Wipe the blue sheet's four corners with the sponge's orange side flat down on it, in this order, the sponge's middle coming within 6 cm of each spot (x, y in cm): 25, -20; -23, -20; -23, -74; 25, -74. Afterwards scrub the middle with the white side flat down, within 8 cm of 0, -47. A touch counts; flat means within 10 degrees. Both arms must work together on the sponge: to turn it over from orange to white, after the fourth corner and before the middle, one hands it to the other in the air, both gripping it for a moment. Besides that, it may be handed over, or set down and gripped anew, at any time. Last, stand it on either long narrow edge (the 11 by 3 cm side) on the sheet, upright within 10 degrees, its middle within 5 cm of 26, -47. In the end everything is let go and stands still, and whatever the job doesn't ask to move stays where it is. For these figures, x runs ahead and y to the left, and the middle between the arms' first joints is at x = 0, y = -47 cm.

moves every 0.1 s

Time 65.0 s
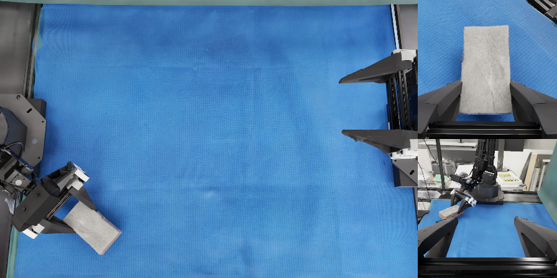C577 R548627289400501502502495600069 L439695249555567449433498426046

L491523467499513500490
L493514474499510499490
L495508480500507500490
L495505481501507501490
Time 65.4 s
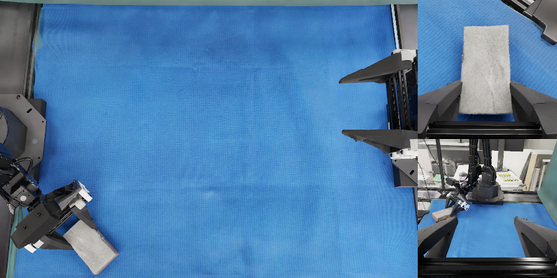C577 R548627289400501502502495600069 L438699241551565443427498432046

L501505487501504502490
L507505492501501502490
L511495496501498501490
L514487500501496501490
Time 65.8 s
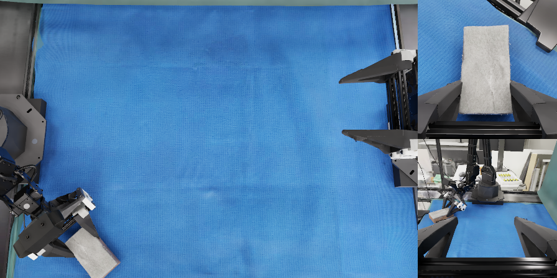C577 R548627289400501502502495600069 L439699237549565442425498434046

L523467503501493501490
L533449503500491500490
L553454505499486500490
L569468507499483500490
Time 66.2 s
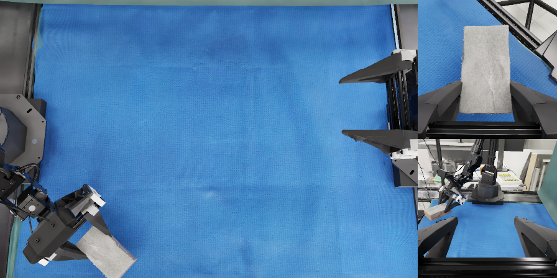C577 R548627289400501502502495600069 L449686238554567448432498427046

L581483510500482500490
L585492510500483499490
L585497509500485499490
L586497508499487499490
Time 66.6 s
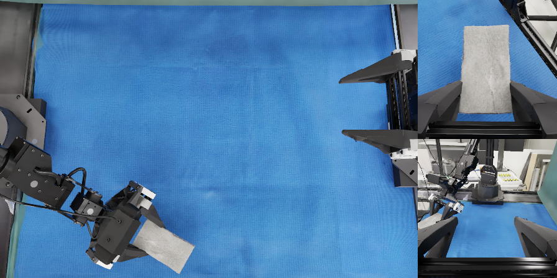C577 R548627289400501502502495600069 L477683241563567461448498414046

L586497506499489499490
L587496506500490499490
L587495505500491499490
L588494503499492499490
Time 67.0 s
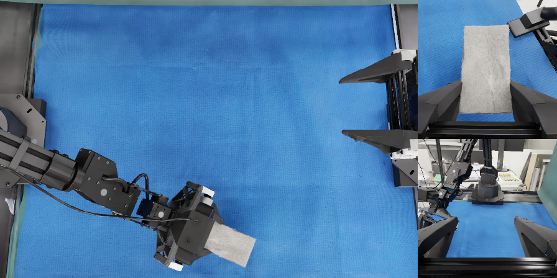C577 R548627289400501502502495600069 L509684242567568470460499408046

L587494501499493498490
L588492501499494498490
L581498499500495498490
L576503498501496497490
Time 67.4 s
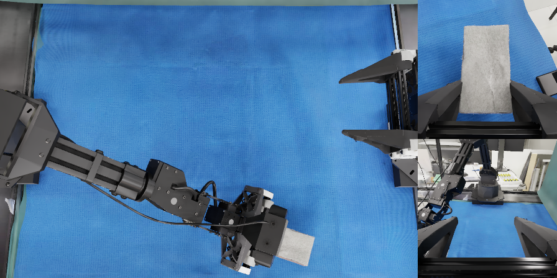C577 R548627289400501502502495600069 L534686241568568473466497406046

L562513495501498497490
L553518494500498497490
L545521493499499497490
L540521493499499496490
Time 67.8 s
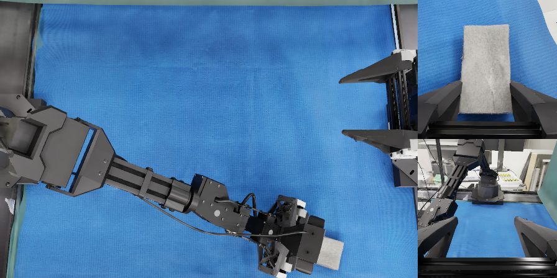C577 R548627289400501502502495600069 L553698237569568475467498406046

L535509495499499497490
L526507497
L521506499
L518506499
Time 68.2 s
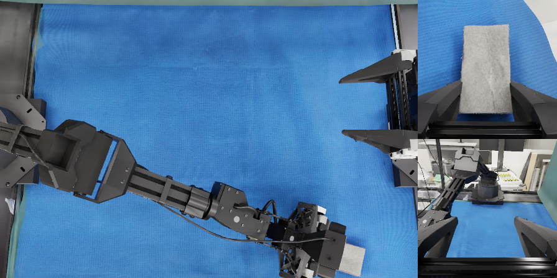C577 R548627289400501502502495600069 L563699235571565474468498405046

L511505501
L504505503
L500506504
L500506504
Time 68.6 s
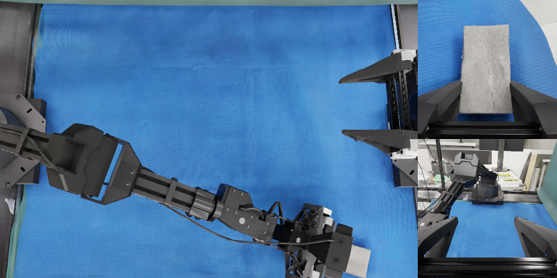C577 R548627289400501502502495600069 L565699234571565474468498405046

L500505504
L500505504
L499506504
L499505504
L499505504
L499505504
L499505504
L499505504
L499505504
L499497509
